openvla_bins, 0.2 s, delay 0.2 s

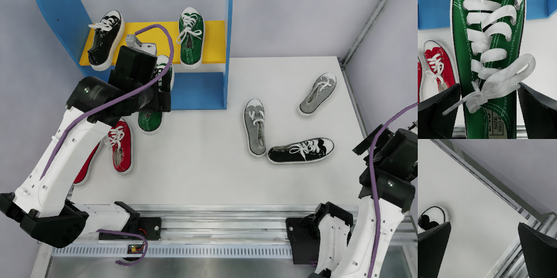R 497 52 691, 67 -26 69, 64 67 -37, 86. L -156 -108 666, 2 -34 94, 100 4 -1, 72. Camera 859, -3 -47 -88

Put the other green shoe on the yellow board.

128 128 128 128 128 128 255 128 127 127 128 127 128 92
